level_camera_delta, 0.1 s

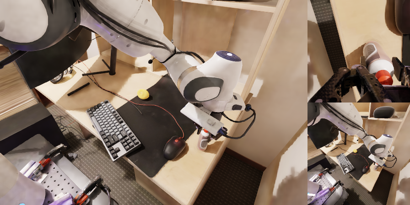R 199 541 425, 0 100 0, -63 0 77, 47. Camera 619, -1 65 76, 100 1 0

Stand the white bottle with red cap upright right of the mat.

R500500499500500500530
